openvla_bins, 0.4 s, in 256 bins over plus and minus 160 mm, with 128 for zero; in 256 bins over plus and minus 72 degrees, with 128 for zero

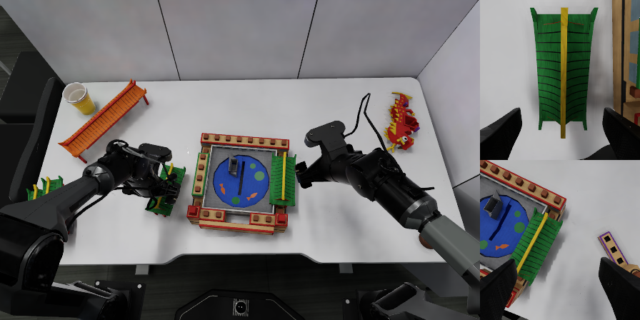R 174 9 712, -17 -4 98, 93 -34 15, 85. L -215 91 810, 2 41 91, 97 21 -12, 86. Camera 852, -2 -42 -91

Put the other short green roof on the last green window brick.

129 128 128 129 128 127 220 128 127 128 129 128 128 220
